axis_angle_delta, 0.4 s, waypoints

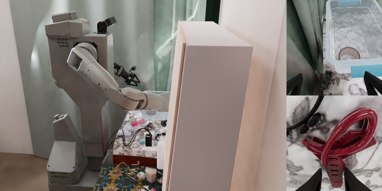R 605 -97 23, 19 8 -98, -38 93 0, 31. L 278 289 226, 84 -6 -53, -8 -100 -1, 89. Camera 560 -1747 873, -11 93 -34, 99 12 0

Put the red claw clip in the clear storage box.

right position: -0.8 3.1 10.2; rotation: 0.10 0.02 0.99 3.5; gripper: 0.0
left position: 0.0 0.0 0.0; rotation: 0.21 -0.96 -0.21 0.1; gripper: 8.9
